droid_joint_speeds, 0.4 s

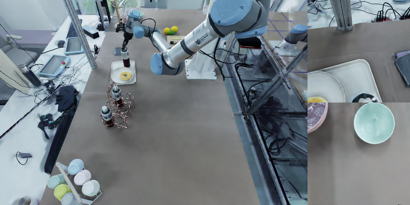R joints 95 -90 92 -97 129 -4, 476 -883 238, -1 -9 -100, -5 -99 9, 87. L joints -40 -156 -65 -102 -96 -57, 677 -38 206, 42 -6 -91, -14 -99 0, 31. Camera 382 1117 1027, 2 -58 -81, -100 -3 0

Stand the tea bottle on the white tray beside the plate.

[0.00, 0.00, 0.00, 0.00, 0.00, 0.00, 0.00, 0.01, 0.04, -0.18, 0.14, 0.01, -0.01, 0.28]
